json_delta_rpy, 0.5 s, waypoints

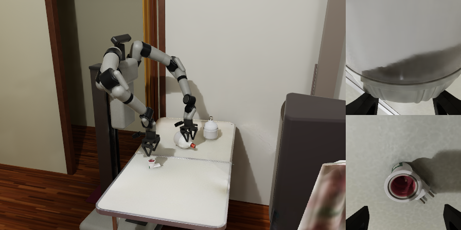R 247 -171 100, 0 0 -100, 0 100 0, 69. L 387 115 79, 14 -8 -99, 43 90 -2, 50. Camera 922 -1650 914, -32 88 -34, 94 35 0

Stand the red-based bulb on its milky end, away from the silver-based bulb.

{"right": {"position": {"x": 1.1, "y": 0.7, "z": 1.0}, "rotation": {"roll": 0.3, "pitch": -0.4, "yaw": -0.6}, "grip": 0.78}, "left": {"position": {"x": -27.4, "y": 16.6, "z": -5.0}, "rotation": {"roll": 0.7, "pitch": -1.0, "yaw": 0.4}}}
